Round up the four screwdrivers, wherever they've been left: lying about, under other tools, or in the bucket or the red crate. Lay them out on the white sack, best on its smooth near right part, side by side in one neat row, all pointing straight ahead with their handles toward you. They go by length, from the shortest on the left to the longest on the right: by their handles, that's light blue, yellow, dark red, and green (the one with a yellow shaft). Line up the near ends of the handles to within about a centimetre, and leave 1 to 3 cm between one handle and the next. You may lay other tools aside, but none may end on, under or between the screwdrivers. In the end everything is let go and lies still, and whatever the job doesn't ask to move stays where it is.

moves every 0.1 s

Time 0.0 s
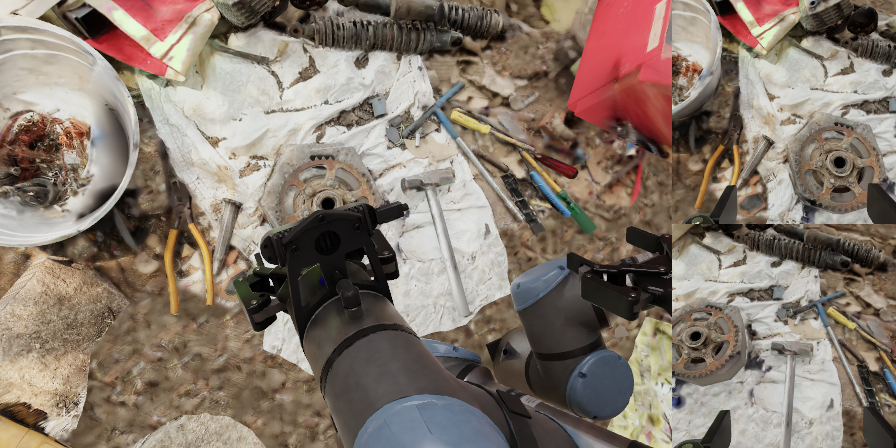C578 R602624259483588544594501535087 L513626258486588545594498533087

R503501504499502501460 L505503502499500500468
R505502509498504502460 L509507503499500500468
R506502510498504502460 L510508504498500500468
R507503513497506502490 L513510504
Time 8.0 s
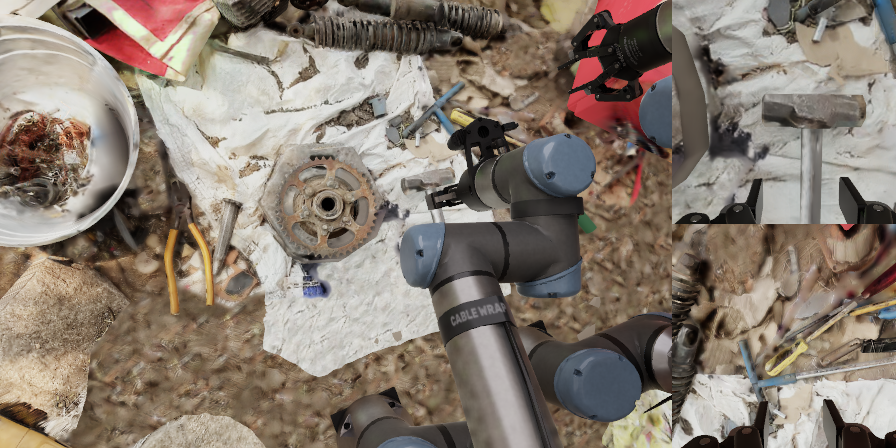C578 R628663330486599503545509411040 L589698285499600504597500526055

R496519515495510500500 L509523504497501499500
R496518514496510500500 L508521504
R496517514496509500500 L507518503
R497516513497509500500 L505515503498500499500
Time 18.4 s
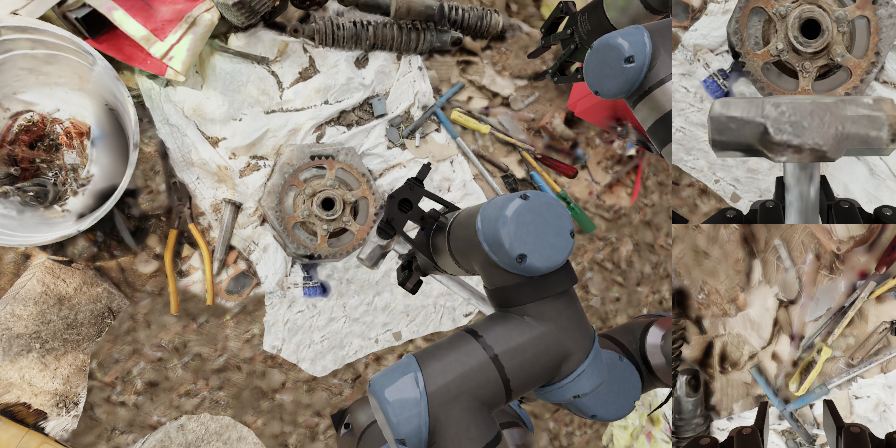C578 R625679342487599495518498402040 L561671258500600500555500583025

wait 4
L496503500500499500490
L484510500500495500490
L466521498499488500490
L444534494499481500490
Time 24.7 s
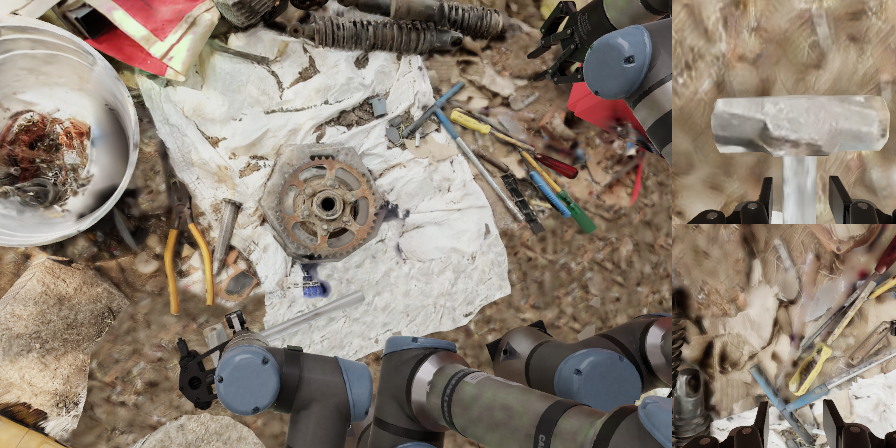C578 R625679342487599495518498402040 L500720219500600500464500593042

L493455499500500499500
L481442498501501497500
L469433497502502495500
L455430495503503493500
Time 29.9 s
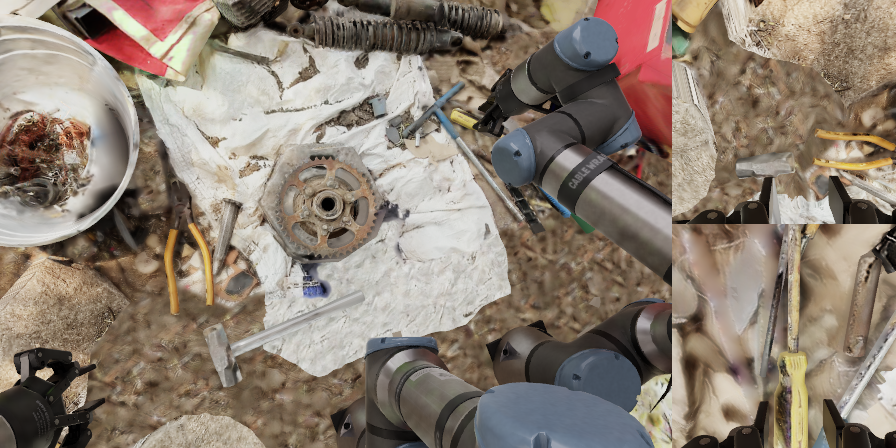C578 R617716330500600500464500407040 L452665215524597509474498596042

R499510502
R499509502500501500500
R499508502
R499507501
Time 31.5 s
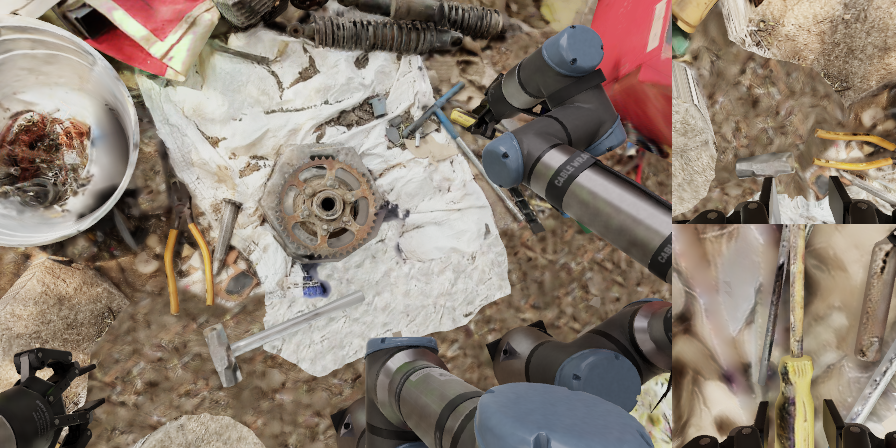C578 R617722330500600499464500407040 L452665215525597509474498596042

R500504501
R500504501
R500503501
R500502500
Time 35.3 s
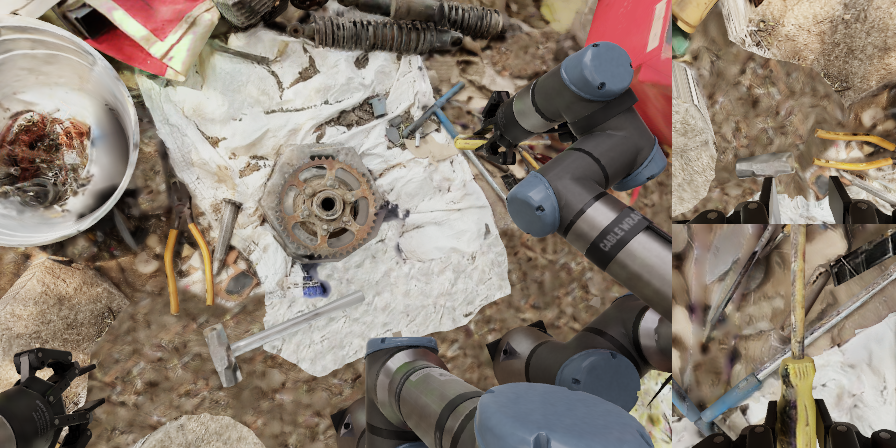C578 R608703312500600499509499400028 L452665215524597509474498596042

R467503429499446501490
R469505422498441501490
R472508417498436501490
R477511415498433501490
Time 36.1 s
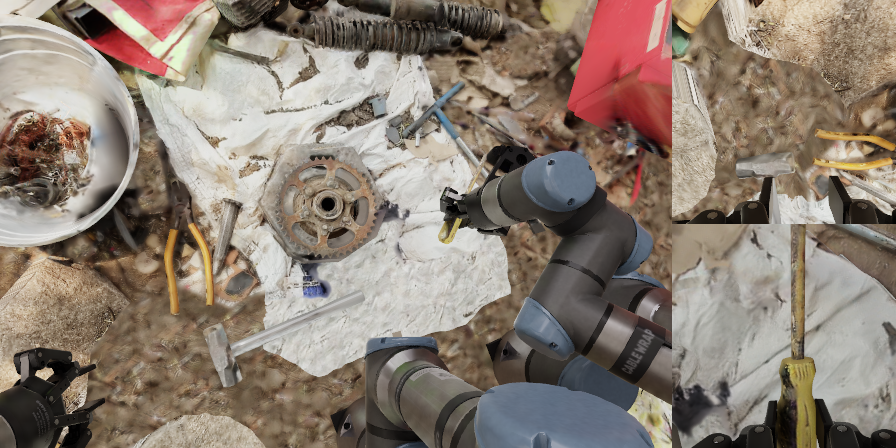C578 R596707273501600496591498459028 L452665215524597509474498596042

R504520431498438501490
R507521439498443501490
R509520447498449501490
R510518456498456501490
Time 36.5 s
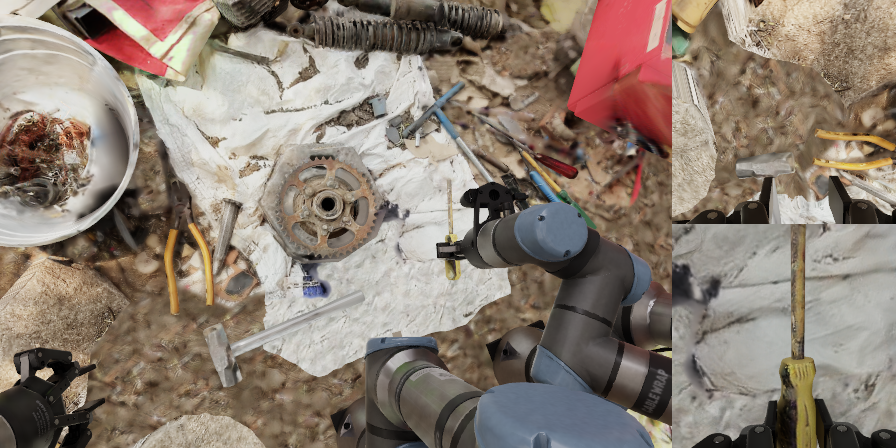C578 R597712258502600495600499507028 L452665215524597509474498596042

R509515466498464501490
R507512476499474501490
R505508485499483501490
R503505491500490500490
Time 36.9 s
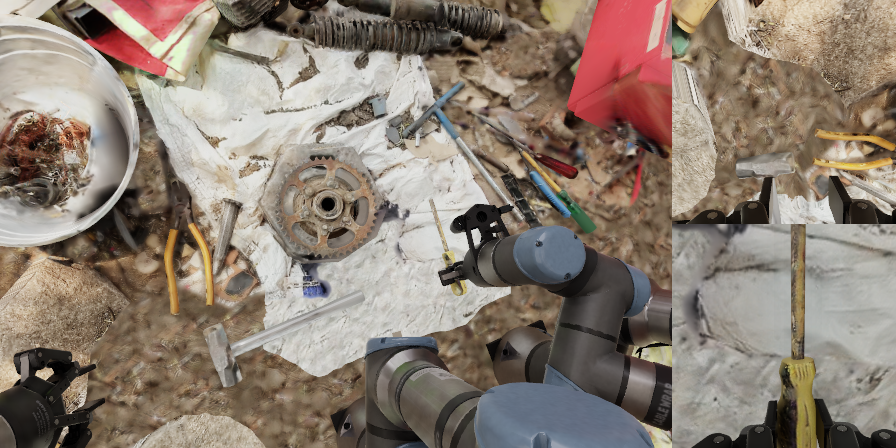C578 R599715251502600494595500531028 L452665215524597509474498596042

R501502496500495500490
R500501498
hold
hold
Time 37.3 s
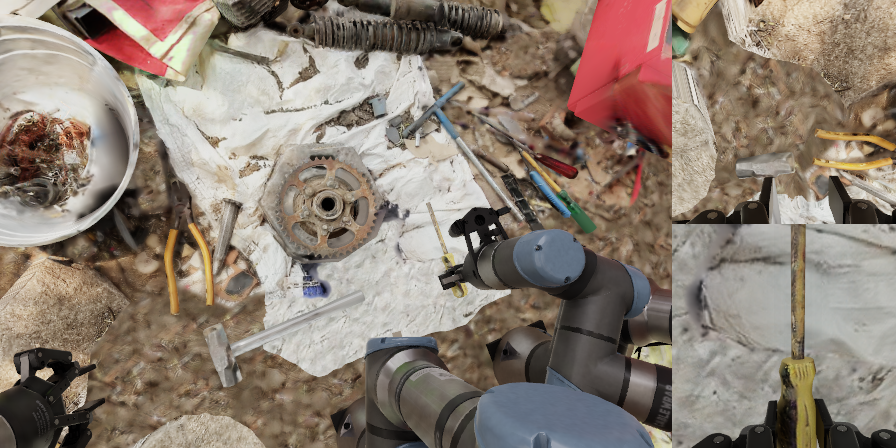C578 R599715250502600495594500534028 L452665215524597509474498596042

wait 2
R500503500
R500505500
R500507500
R499508501
R499508501
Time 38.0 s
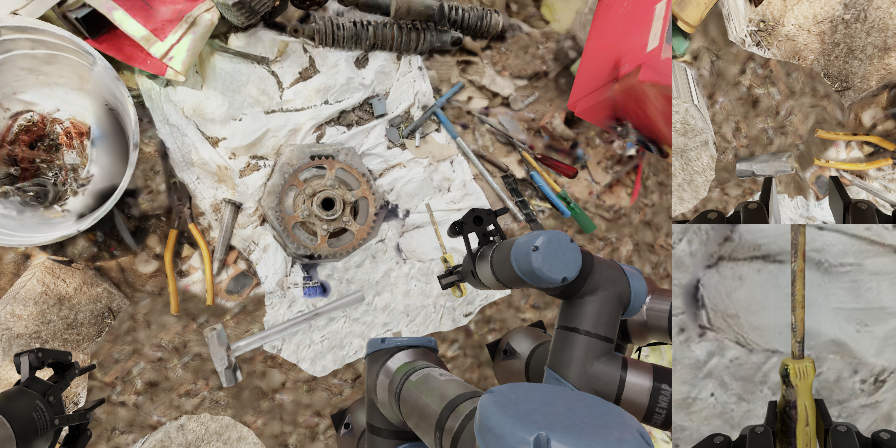C578 R599717250503600495594499534028 L452665215524597509474498596042

R499507501
R499507501
R500506500
R500505500
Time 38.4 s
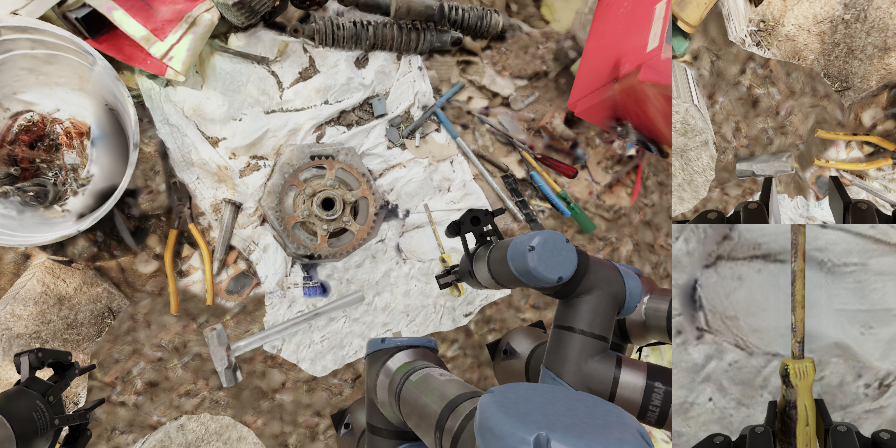C578 R599718250503600495594499535028 L452665215524597509474498596042

R500504500
R500504500
R500504500
R500504501
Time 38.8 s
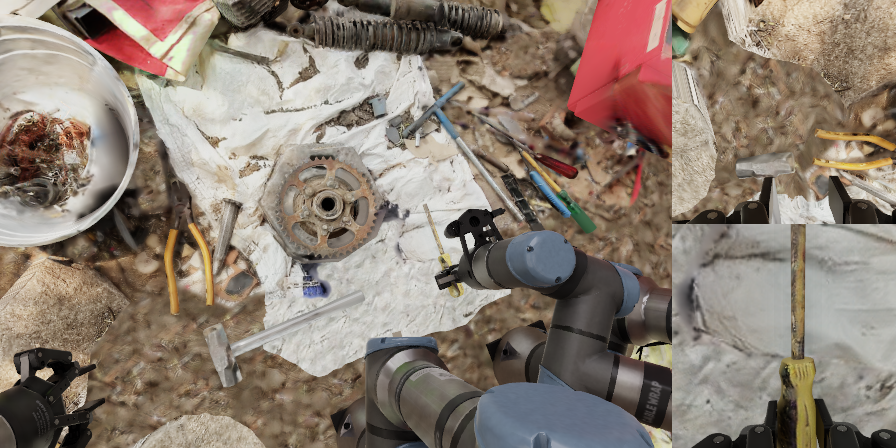C578 R599719250503600495594499534028 L452665215524597509474498596042

R499504501
R499504501
R500504500
R500504500
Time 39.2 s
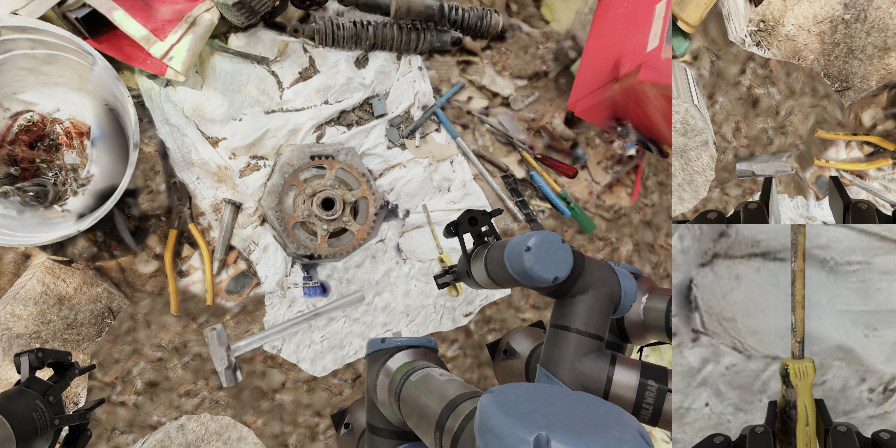C578 R599720250503600495594499535028 L452665215524597509474498596042

R500504500
R500504500
R500504500
R499503500
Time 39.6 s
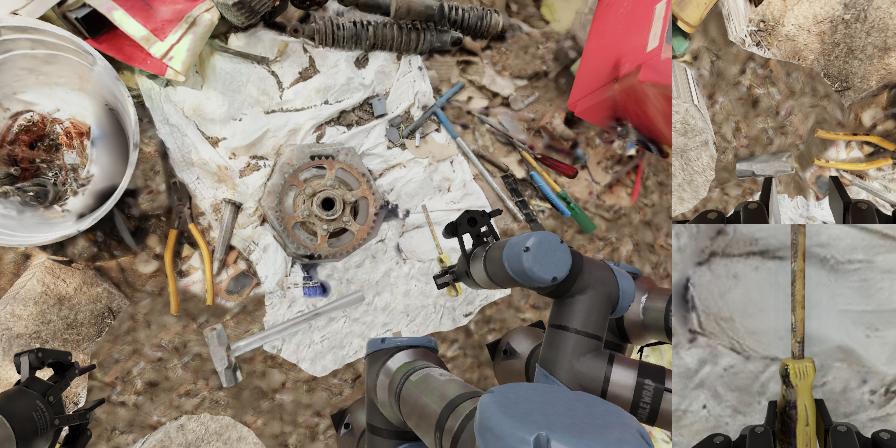C578 R599721250503600495594499534028 L452665215524597509474498596042

R499502500
hold
hold
hold
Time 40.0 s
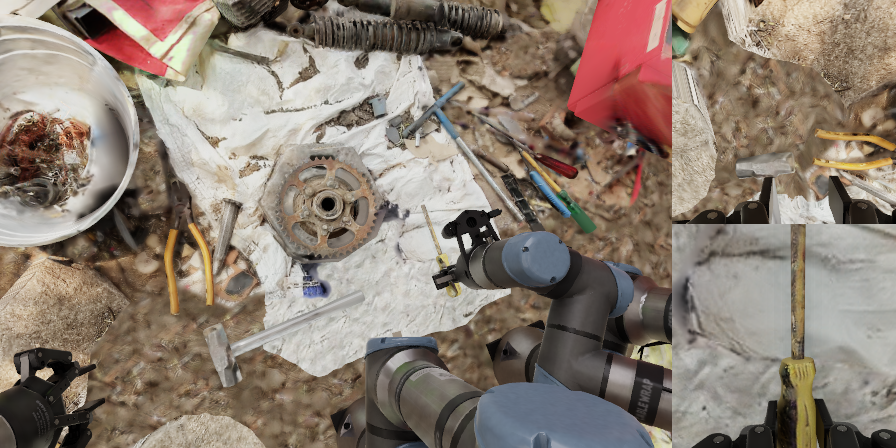C578 R599722250503600495594499534028 L452665215524597509474498596042

hold
R500499501500501500514
R500499500500501500513
R500498500500501500513
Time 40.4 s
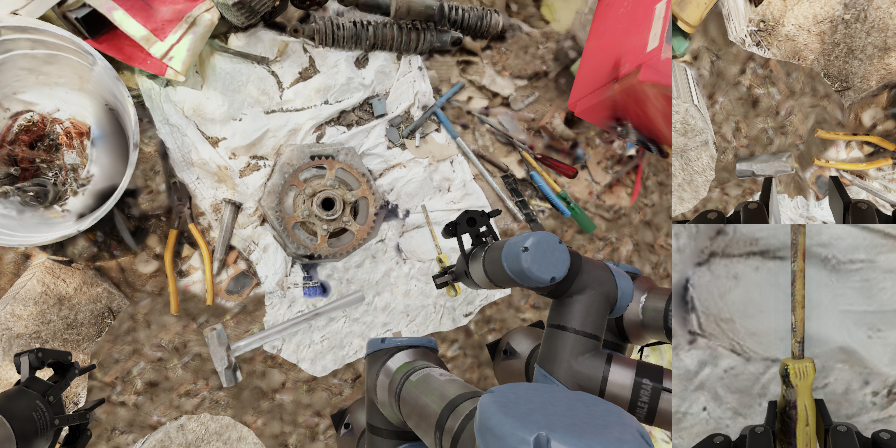C578 R599722250503600495594499534029 L452665215524597509474498596042

R500497500500501500513
R500492501500500500510
R500487501
R501477501
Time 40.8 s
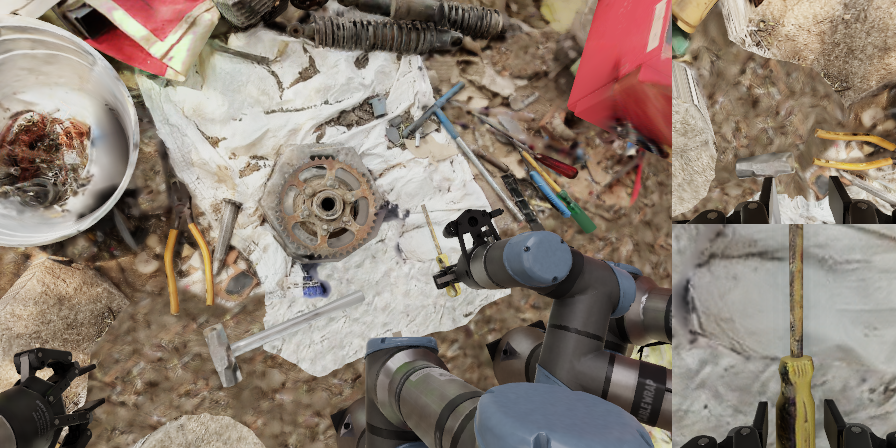C578 R599720250503600494594499534041 L452665215524597509474498596042

R502468502
R509459505502499501500
R515452508504498502500
R520455511505497503500
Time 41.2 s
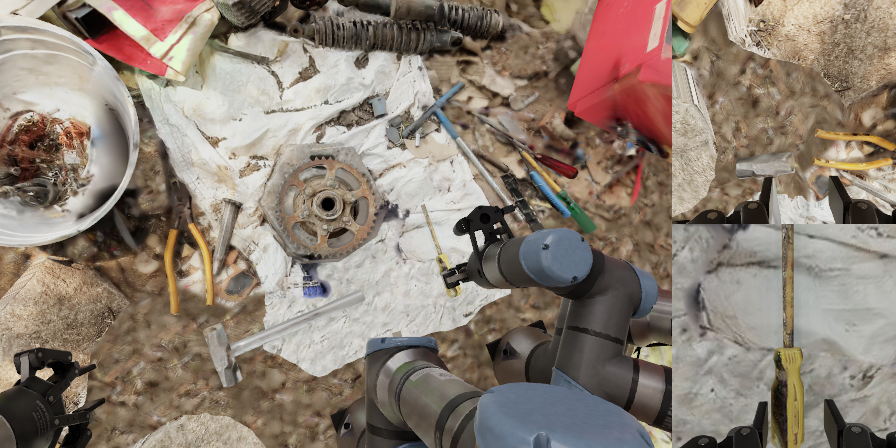C578 R601711251502600496594499534041 L452665215524597509474498596042

R522460512505497503500
R518472509504498502500
R512482506503498501500
R507490504
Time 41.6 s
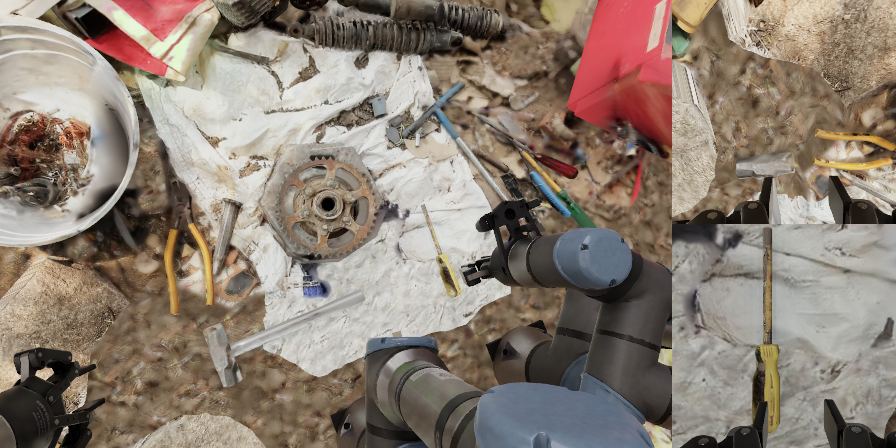C578 R605704253500600499593500536041 L452665215524597509474498596042

R503495502
R502497501
hold
hold
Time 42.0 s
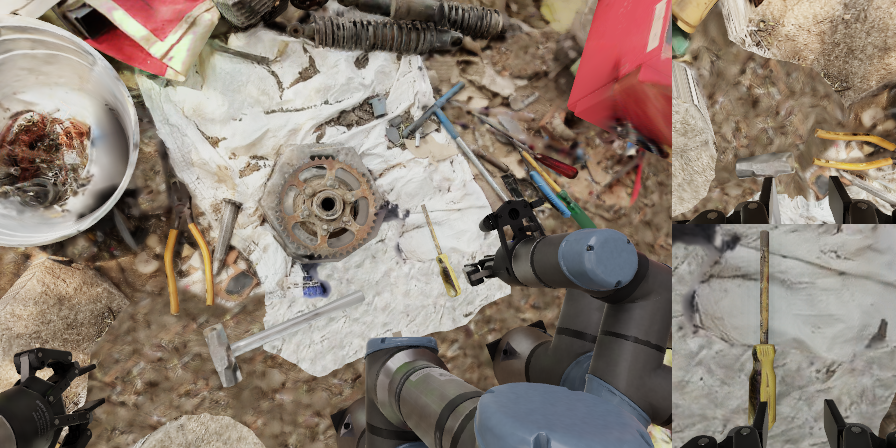C578 R606703254501600500593500537041 L452665215524597509474498596042

hold
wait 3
R500501501
R502501504
R506502510500499500500
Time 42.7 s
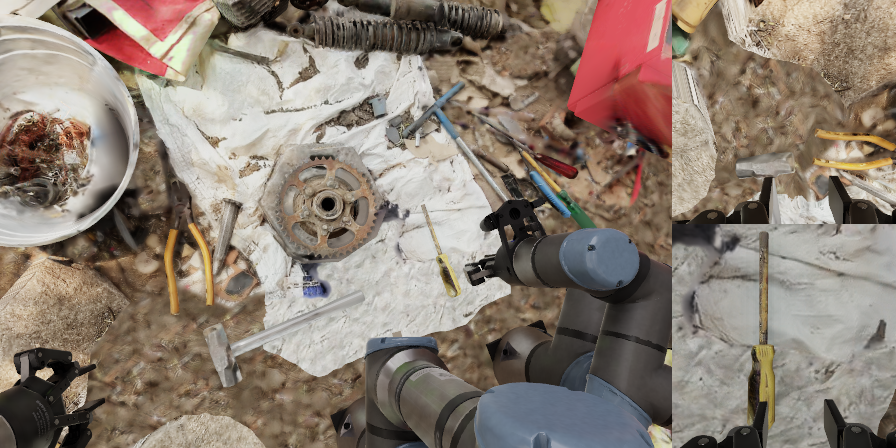C578 R606703254500600500593500537041 L452665215524597509474498596042

R511502516500497500500
R517503523500496500500
R523503528500495500500
R530504534500494500500
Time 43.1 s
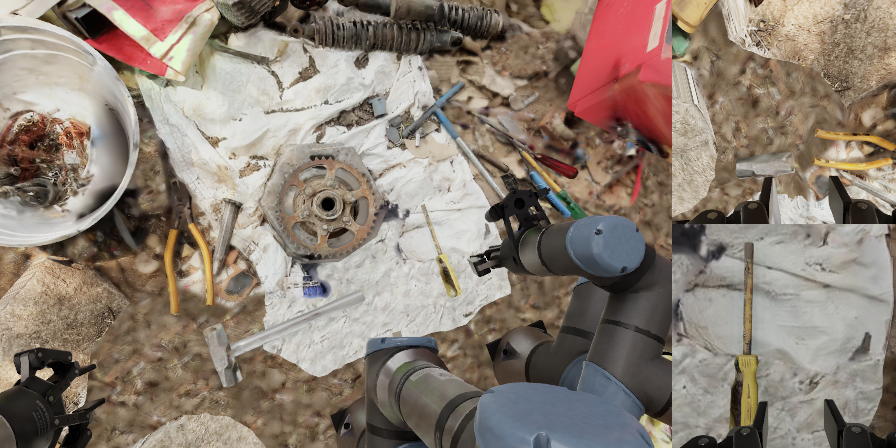C578 R610704259500600500592500540041 L452665215524597509474498596042

R537505537500493500500
R545507540500492500500
R552508542500491500500
R560509542500490500500
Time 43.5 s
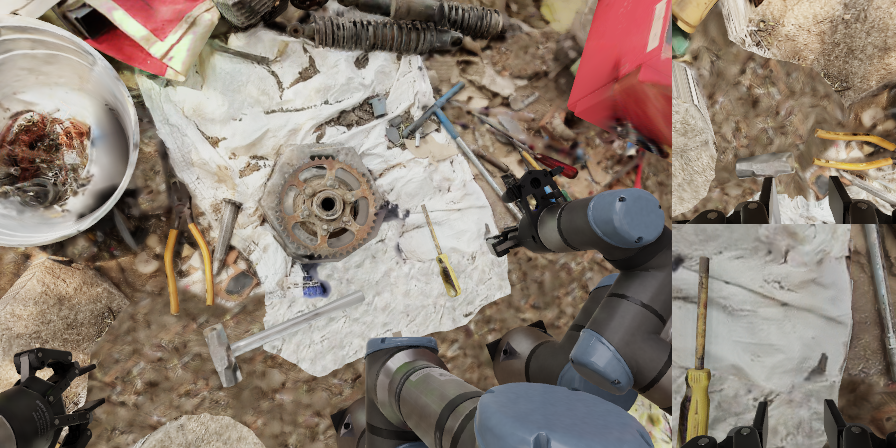C578 R620705268500600500589500545041 L452665215524597509474498596042

R566510540500490500500
R573511537500490500500
R578512532500490500500
R581512527500490500500
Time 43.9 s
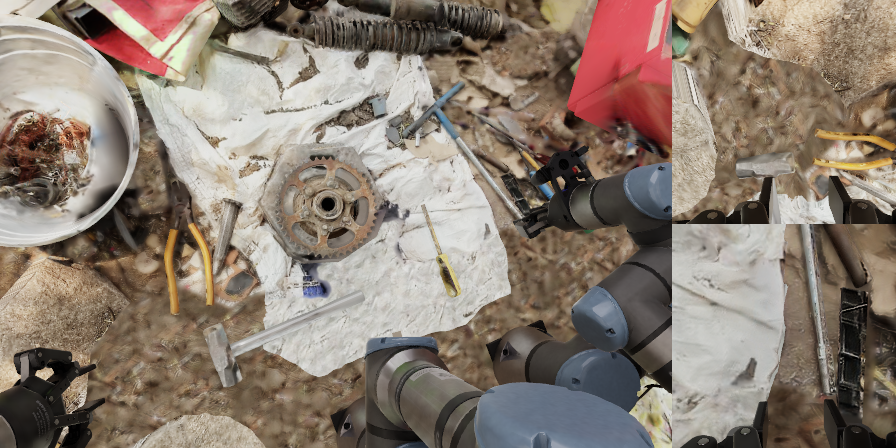C578 R637708277500600500585500553041 L452665215524597509474498596042

R583513521500490500500
R583513516500490500500
R582513510500491500500
R579513504500492500500
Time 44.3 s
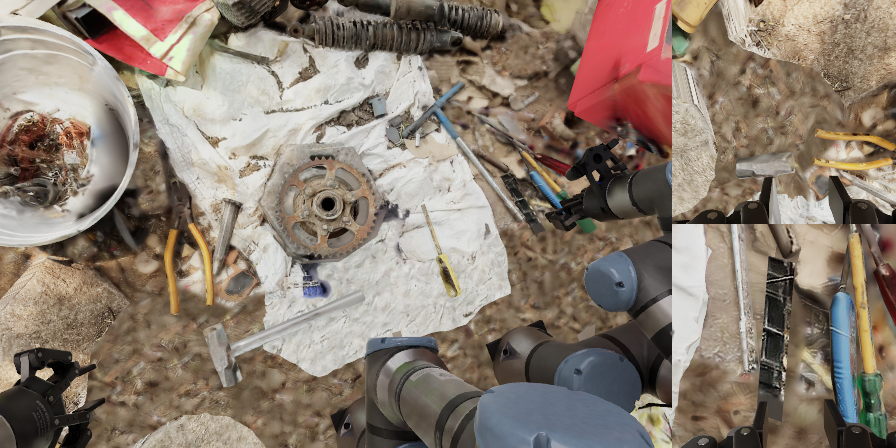C578 R657711282500600500580500560041 L452665215524597509474498596042

R573512500500492500500
R566511496500493500500
R556510494500494500500
R545508494500495500500
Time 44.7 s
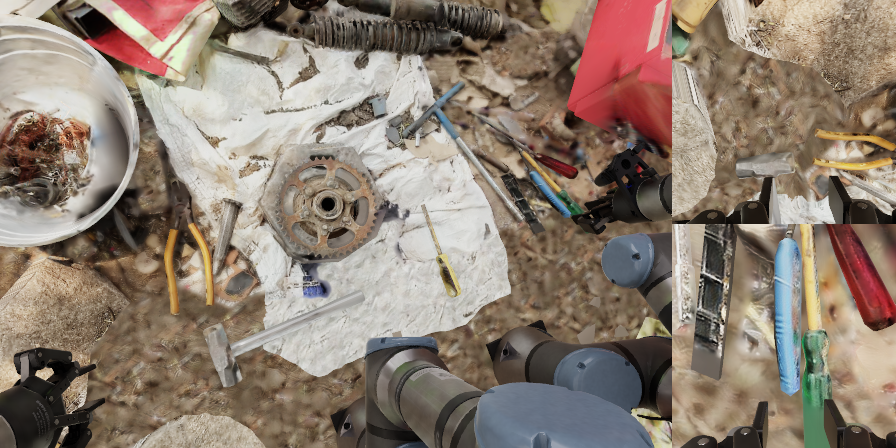C578 R673713281500600500577500564041 L452665215524597509474498596042

R533506495500497500500
R521504496
R512502498
R506501499
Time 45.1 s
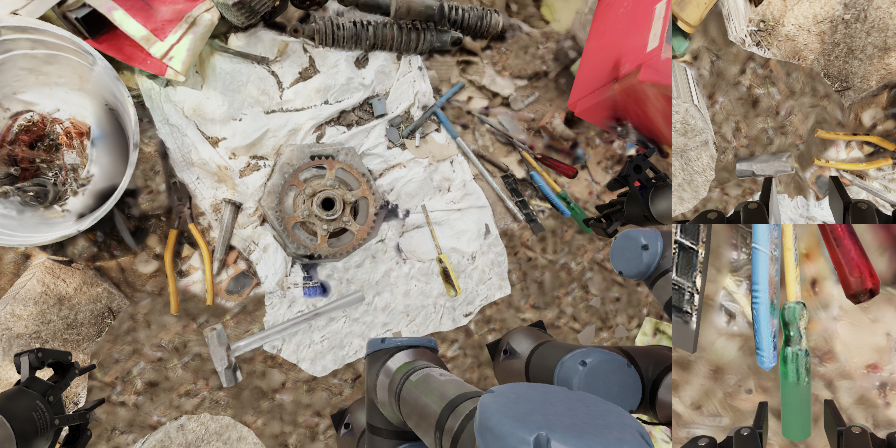C578 R679714280500600500575500566041 L452665215524597509474498596042

R503501500
hold
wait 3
R499503500
R499506501
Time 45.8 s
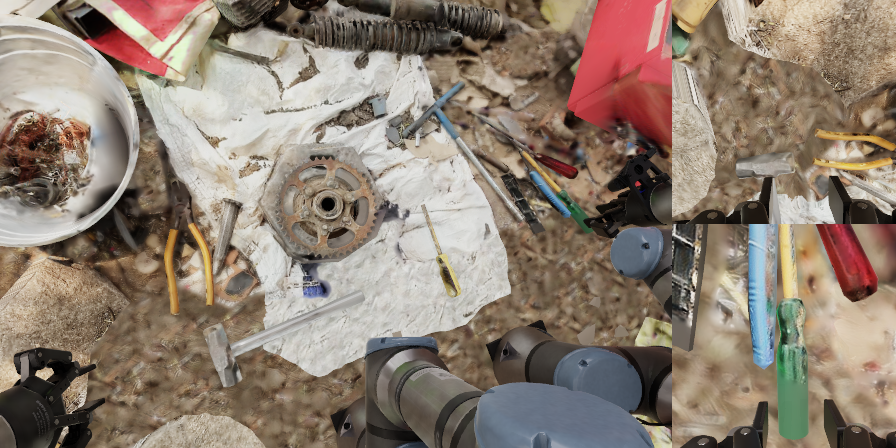C578 R680715280500600500575500566041 L452665215524597509474498596042

R498509502
R498511501
R498512501
R498511501
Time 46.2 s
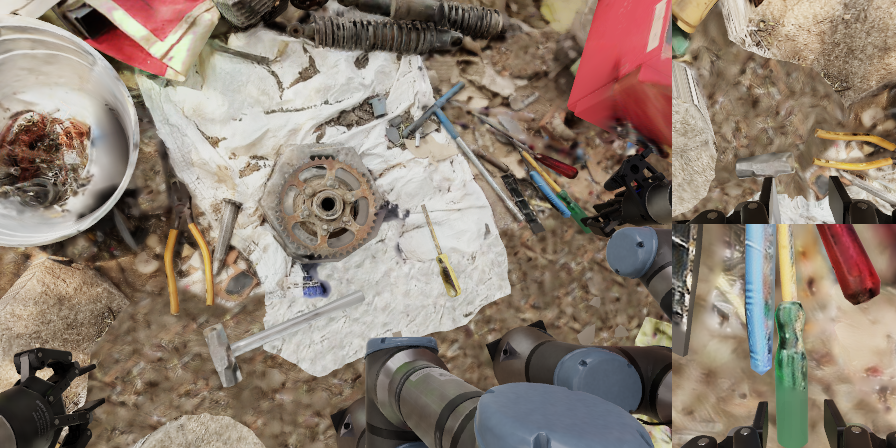C578 R680717281500600500575500566041 L452665215524597509474498596042

R498510501
R498509500
R499508500
R499508499
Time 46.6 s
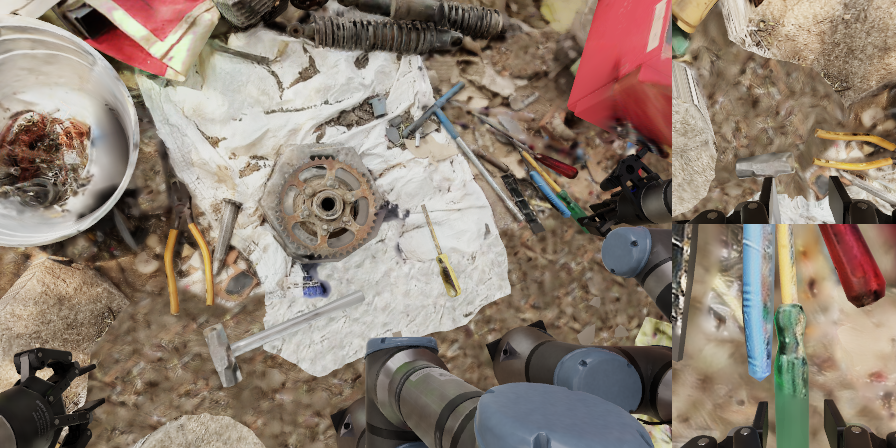C578 R680719281500600500575500566041 L452665215524597509474498596042

R499507499
R499507499
R499506499
R499506499
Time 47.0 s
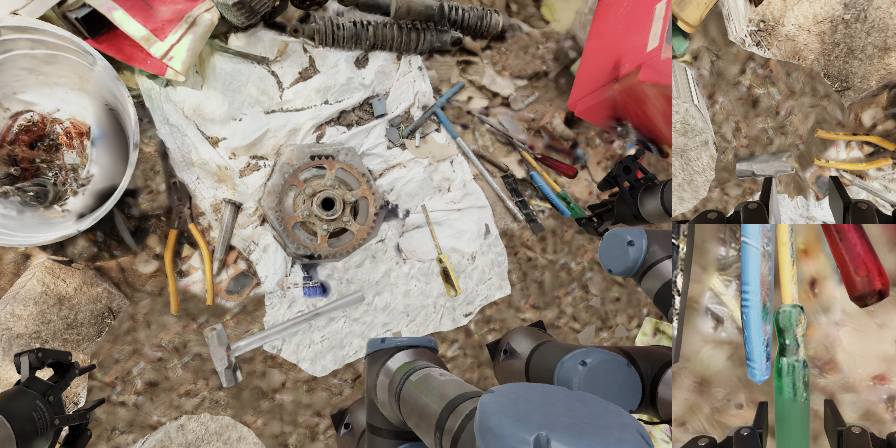C578 R679721281500600500575500566041 L452665215524597509474498596042

R499505499
R499505499
R500505499
R500505499
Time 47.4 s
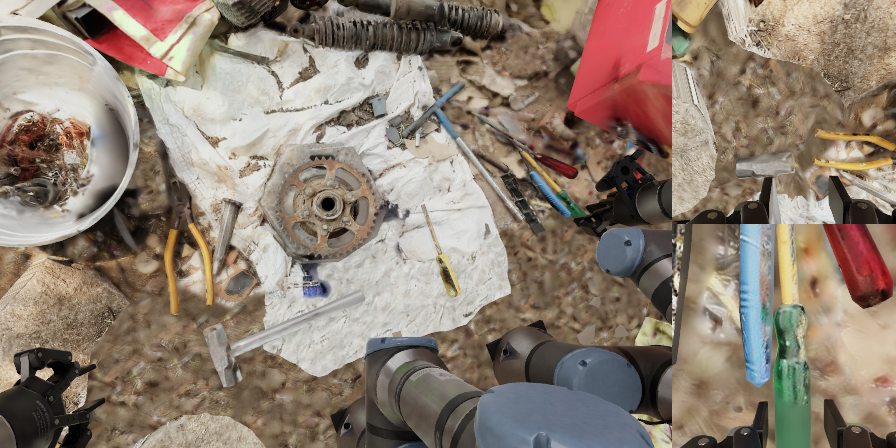C578 R679722281500600500575500566041 L452665215524597509474498596042

R500505499
R500505499
R500505499
R500505499
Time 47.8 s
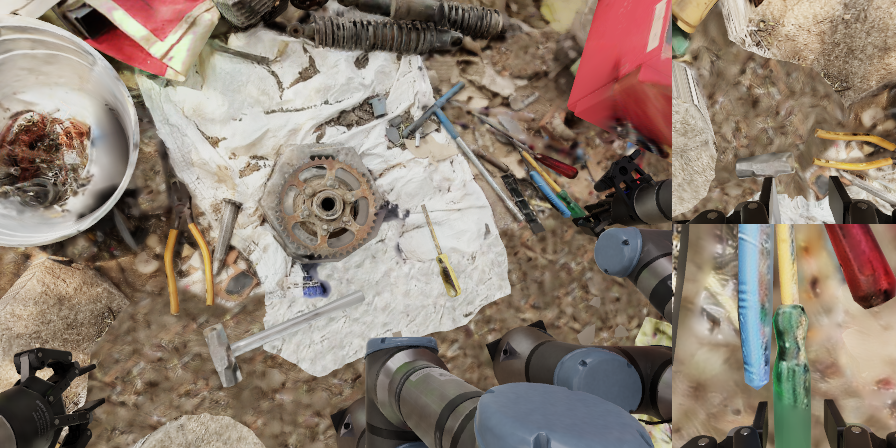C578 R679723281500600500575500566041 L452665215524597509474498596042

R499504498
R499503498
R499502498
R500502499
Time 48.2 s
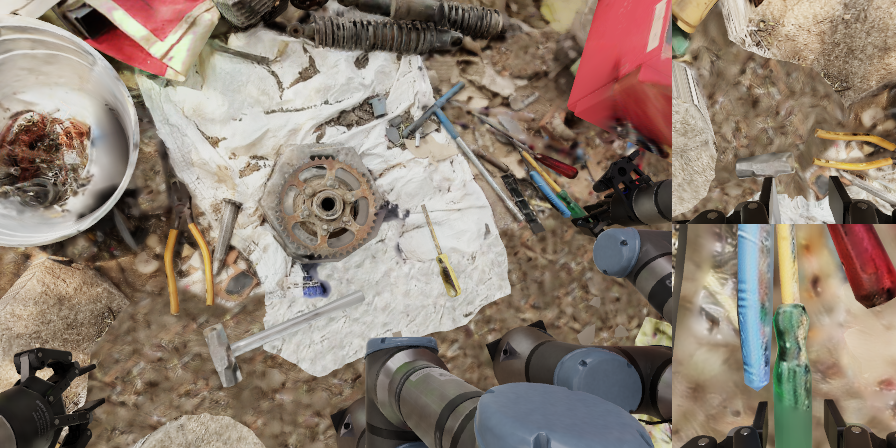C578 R679723281500600500575500566041 L452665215524597509474498596042

R500501499
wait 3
R500500500500499500460
R500499500500499500460
R500499500500499500460
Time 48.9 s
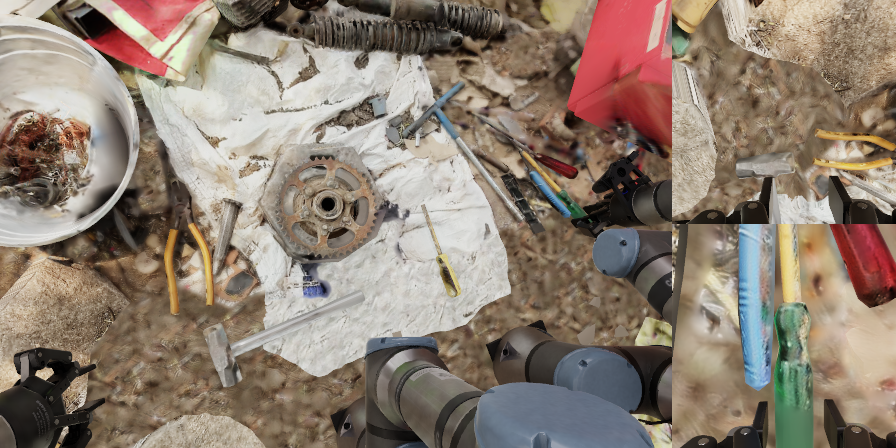C578 R679724281500600500575500566034 L452665215524597509474498596042

hold
R500492500500500500473
R500485500500500500474
R498472500500501500474
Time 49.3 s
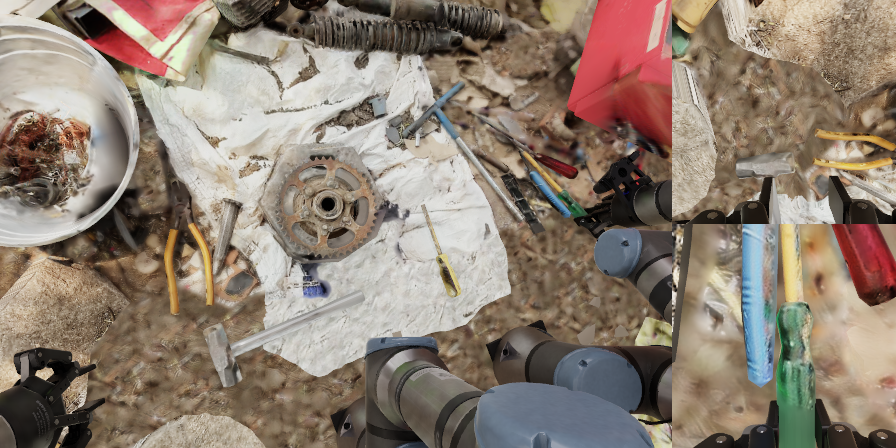C578 R679722280500600500575500566026 L452665215524597509474498596042

R497461500500501500474
R487450496500503500490
R478442492500504500490
R472446489500505500490
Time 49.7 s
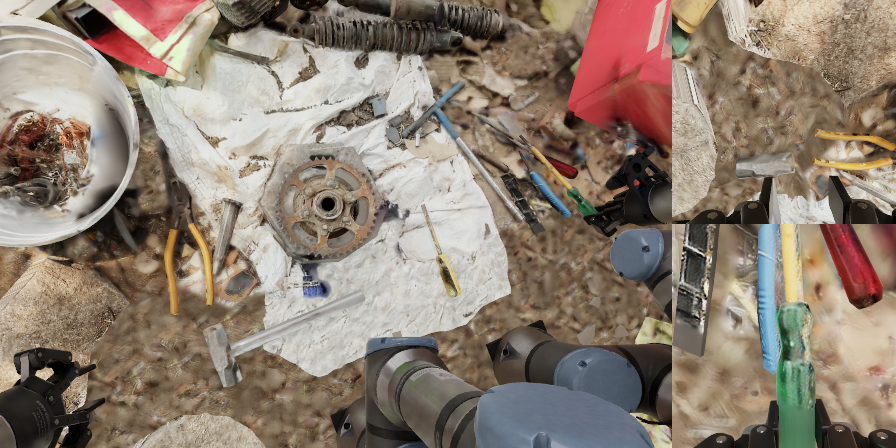C578 R677711280500600499576500565026 L452665215524597509474498596042

R470452488501506500490
R477466490501505500490
R484478493501504500490
R491488496
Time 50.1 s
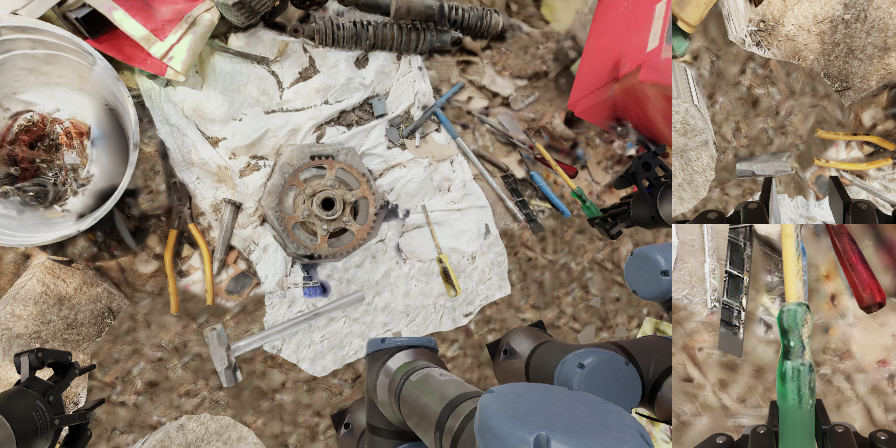C578 R671702277500600500578500562026 L452665215524597509474498596042

R495494499
R498497500
R499498501
hold
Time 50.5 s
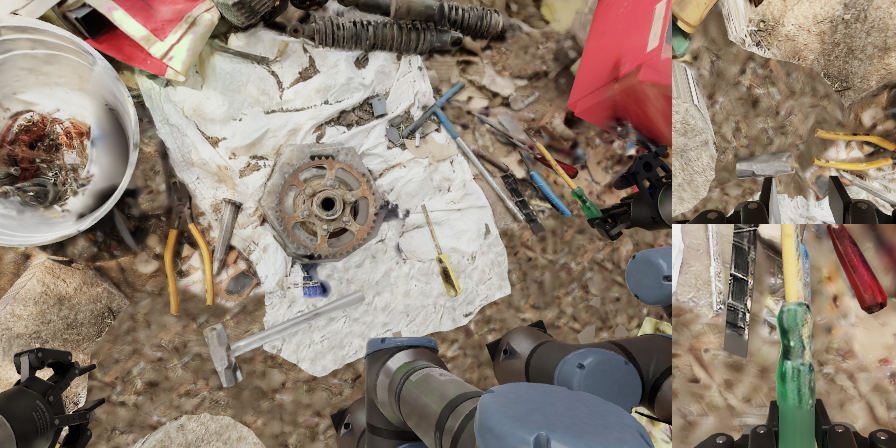C578 R670701277500600500579500561026 L452665215524597509474498596042

hold
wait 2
R498501500
R492502499
R482504499499502500490
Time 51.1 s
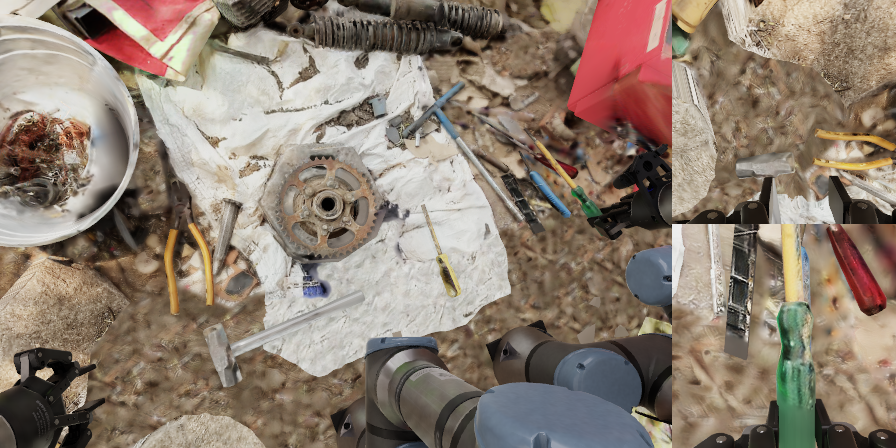C578 R669701277500600500579500561026 L452665215524597509474498596042

R471507497499504500490
R459509494499506500490
R450512490499508500490
R442513486499509500490
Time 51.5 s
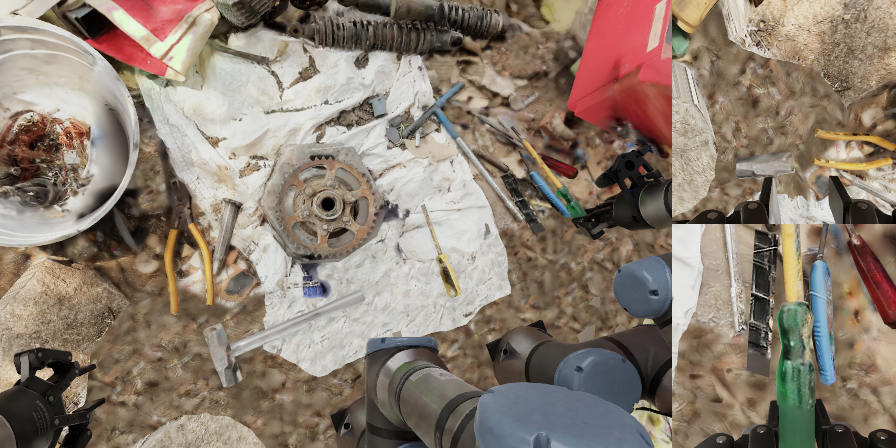C578 R660703276500600500582500557026 L452665215524597509474498596042

R437515482499510500490
R435517477499511500490
R435518473499512500490
R438519469499512500490
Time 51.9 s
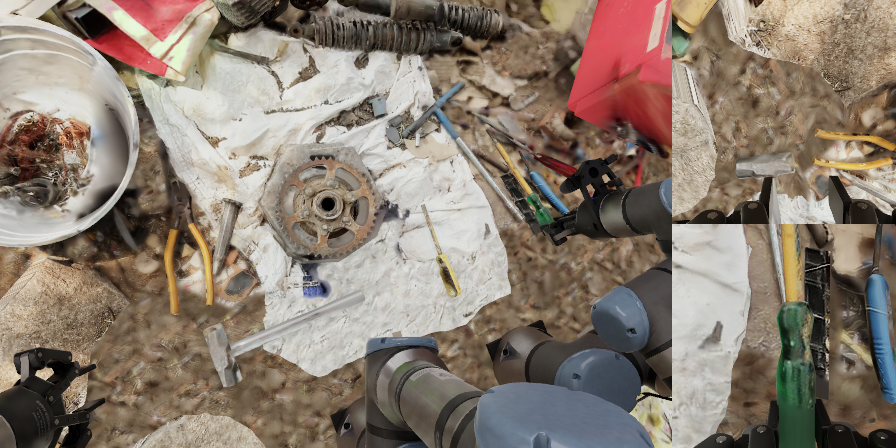C578 R645706272500600499587500550026 L452665215524597509474498596042

R442520466498512500490
R447520465498512499490
R454519465498511499490
R461518467499510499490
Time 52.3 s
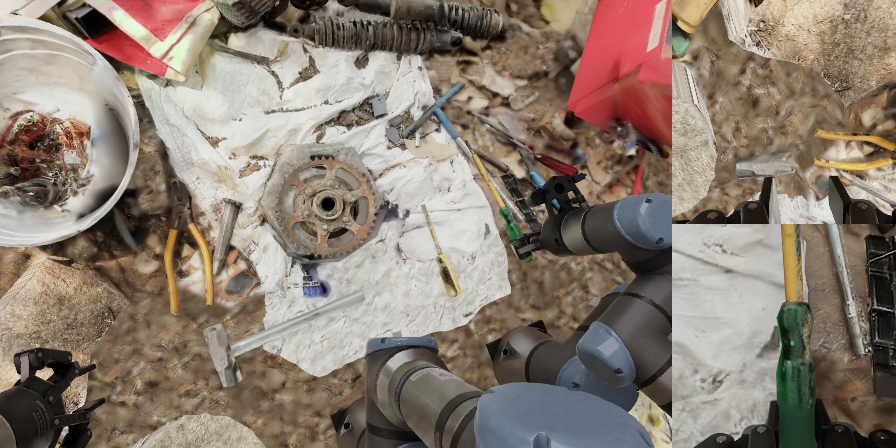C578 R631711265500600498591501541026 L452665215524597509474498596042

R468516470499509499490
R475514475500507499490
R483510481500505499490
R490507488500503499490
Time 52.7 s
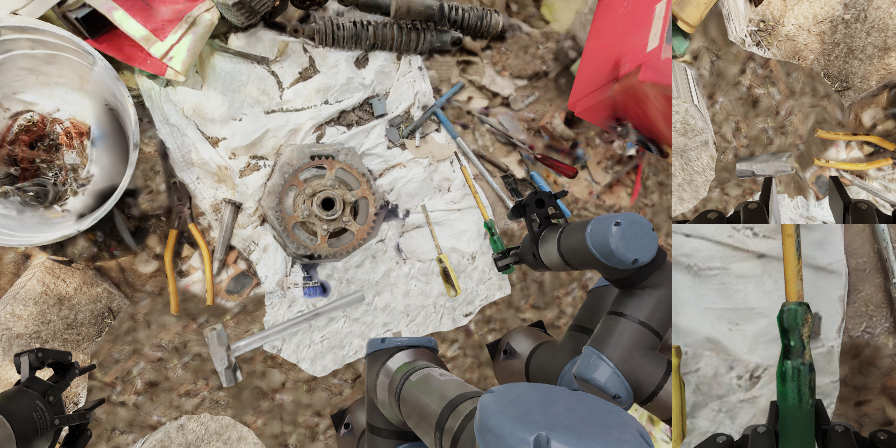C578 R624714259501600498594500535026 L452665215524597509474498596042

R495505493
R498503496
R500502498
R500501499
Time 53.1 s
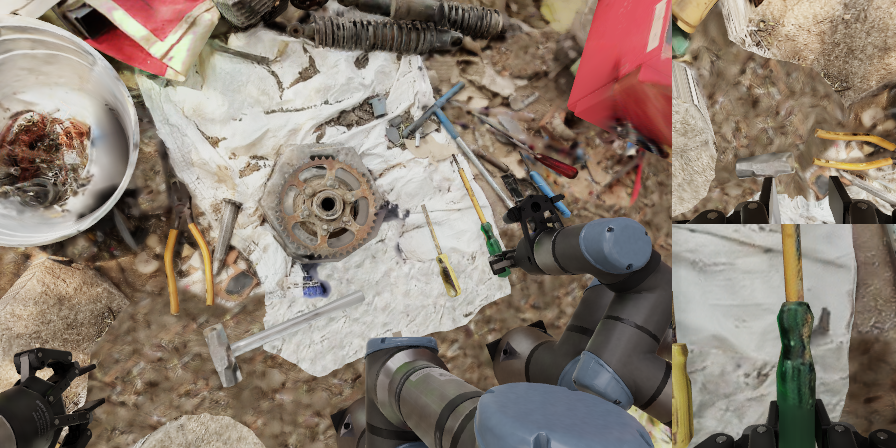C578 R623714257501600498594500534026 L452665215524597509474498596042

R501501499
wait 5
R500503500
R500506500
R500508500
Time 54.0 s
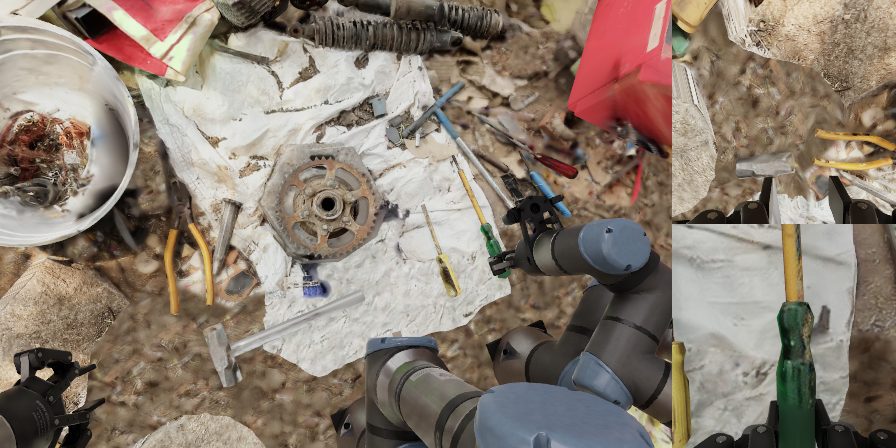C578 R623715257501600498594499534026 L452665215524597509474498596042

R500509500
R500509500
R500509500
R500508500
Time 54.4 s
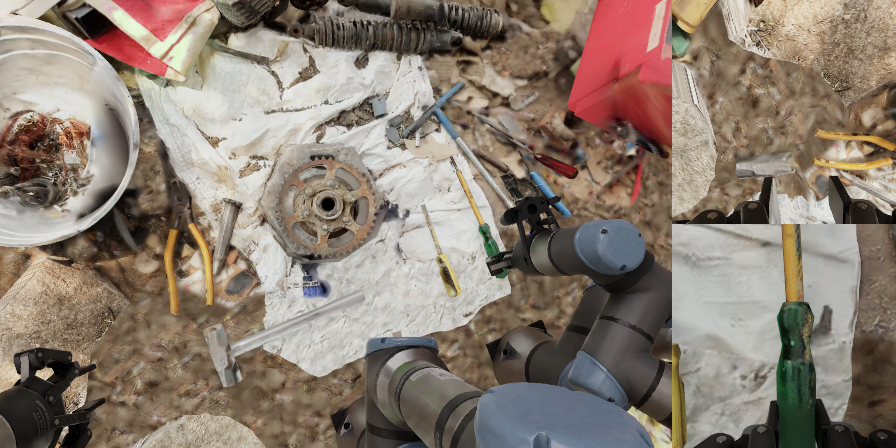C578 R623717257501600498594499534026 L452665215524597509474498596042

R500507500
R500507500
R500505500
R500505500
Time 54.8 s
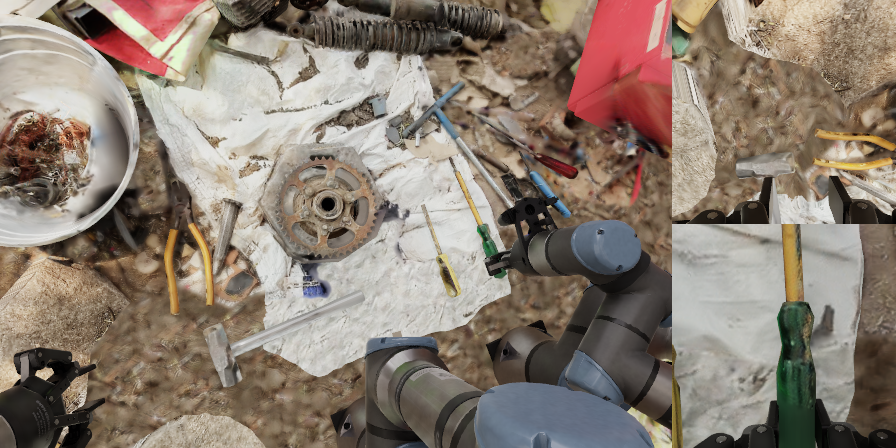C578 R624719257501600498594499534026 L452665215524597509474498596042

R500504500
R500504500
R500504500
R499504500
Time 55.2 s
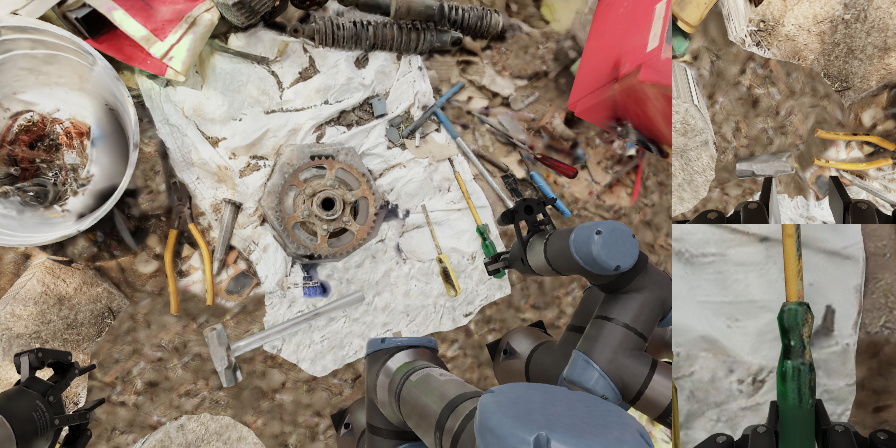C578 R624720257501600498594499534026 L452665215524597509474498596042

R499505500
R499505500
R500505500
R500504500
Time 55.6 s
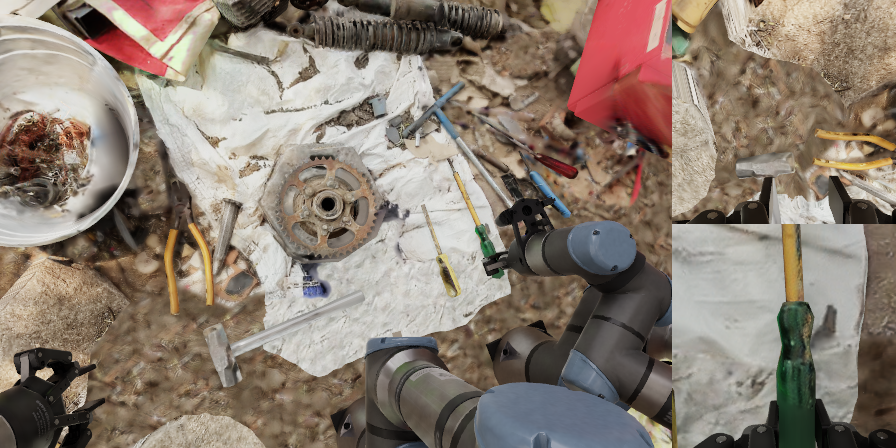C578 R624721257501600498594499534026 L452665215524597509474498596042

R500504500
R500504500
R499503500
R499502500
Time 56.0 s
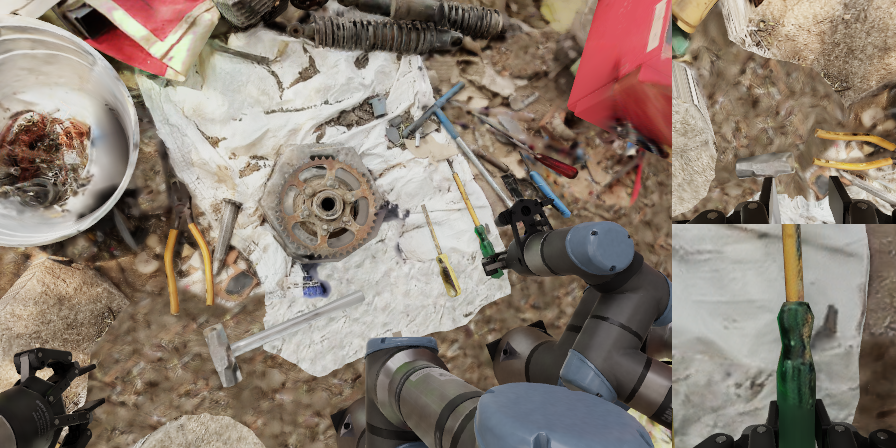C578 R624722257501600498594499534026 L452665215524597509474498596042

hold
hold
hold
R500500500500500500514
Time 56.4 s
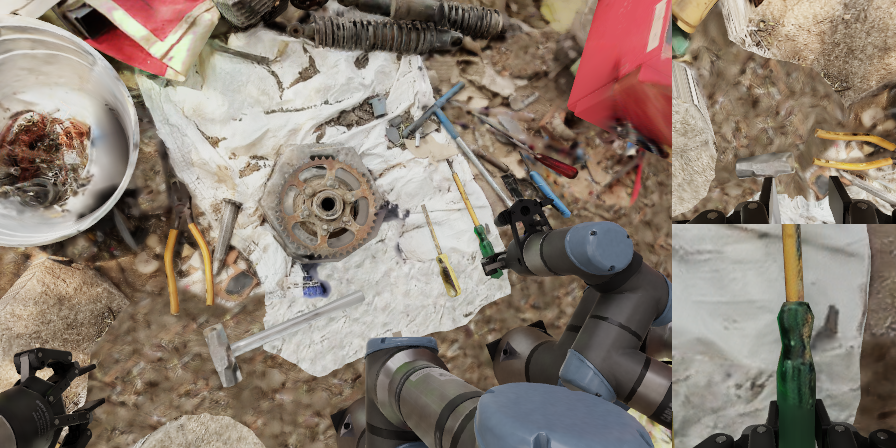C578 R623722257501600498594499534026 L452665215524597509474498596042

R500499500500500500513
R500498500500500500513
R500498500500500500513
R500490500500500500509
